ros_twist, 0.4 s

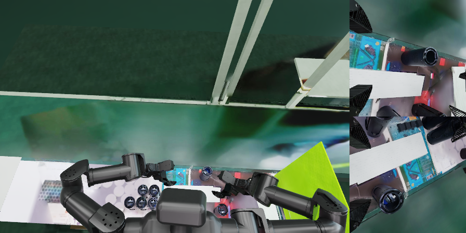R 252 -221 205, 23 48 -85, 91 -42 0, 85. L 311 21 197, 9 -61 -78, -99 -13 -1, 86. Camera -4 28 1489, 48 -1 -88, 1 -100 1

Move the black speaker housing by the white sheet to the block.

right_twist: {linear: {x: 0.006, y: -0.179, z: 0.028}, angular: {x: -0.01, y: 0.01, z: -0.56}}
right_gripper: {position: 0.086}
left_twist: {linear: {x: 0.053, y: -0.300, z: -0.003}, angular: {x: -0.14, y: -0.06, z: 1.26}}
left_gripper: {position: 0.086}
